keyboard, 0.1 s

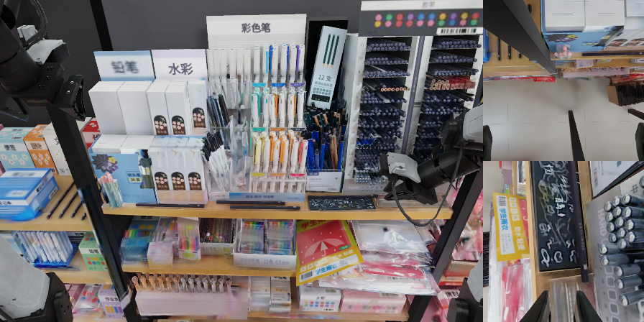R 333 519 616, -51 78 37, 12 -36 92, 18. L -338 256 539, 1 90 44, 100 1 -5, 98. Camera 570, -2 56 83, 100 3 0

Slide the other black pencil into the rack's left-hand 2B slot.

R> a7 r3 w1 l1
